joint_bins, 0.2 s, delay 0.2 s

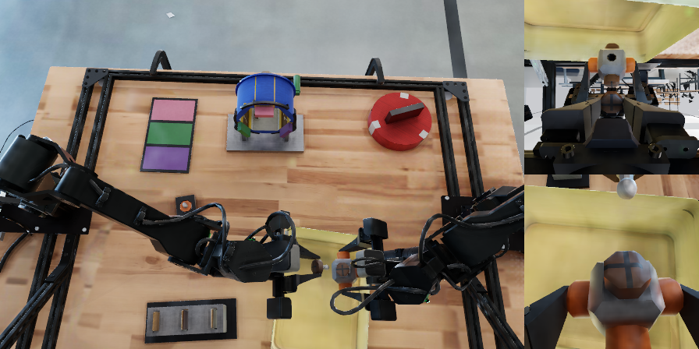R joints 34 77 33 -8 22 25, -127 -162 93, -2 68 -73, 100 2 0, 76. L joints -18 116 75 14 -19 -9, -130 -92 152, 3 -89 -45, 100 3 0, 24. Camera -232 -10 863, 37 3 -93, 4 -100 -1

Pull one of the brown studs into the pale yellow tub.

128 128 128 128 128 128 113 128 128 128 128 128 128 148
